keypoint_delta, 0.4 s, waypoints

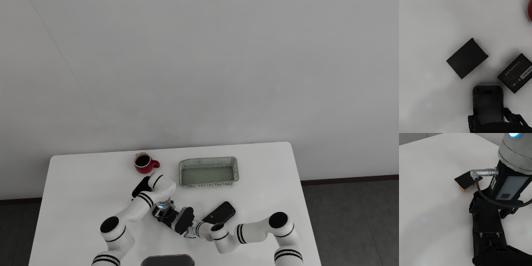R -89 1234 255, -49 81 31, 53 -1 85, 0. L -148 1239 294, -3 100 -5, 53 6 84, 60. Camera 1275, 0 87 49, 100 0 0

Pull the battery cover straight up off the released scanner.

R501502500500500497500500497 L496501495503500505499500497
